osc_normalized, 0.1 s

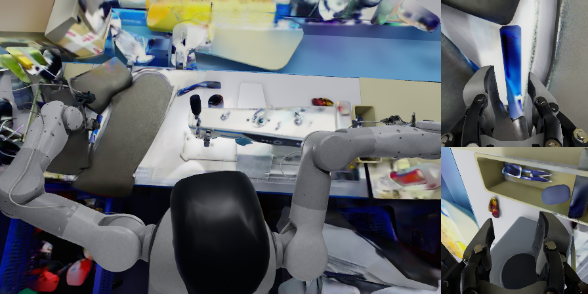R 438 -590 174, 47 0 -88, -88 1 -47, 48. L 439 532 21, 24 -4 -97, -11 -99 1, 35. Camera 30 -8 1149, 30 1 -96, 6 -100 1

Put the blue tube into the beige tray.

[0.000, 0.000, 0.000, 0.000, 0.000, 0.000, 0.23, -0.002, -0.001, -0.007, 0.000, 0.000, 0.000, 0.45]
